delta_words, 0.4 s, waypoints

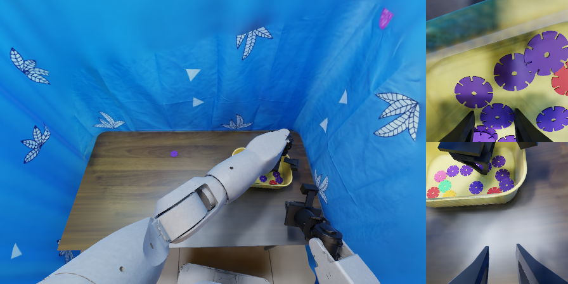R 271 728 209, -4 75 66, 99 14 -9, 27. L 240 829 400, 0 100 0, -37 0 -93, 38. Base. Head 10 58. Camera 844, 0 84 54, 100 0 0

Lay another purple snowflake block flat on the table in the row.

R right 0 open 2 L left 1 up 3 away 2 tipaway 0 close 13 B500500500
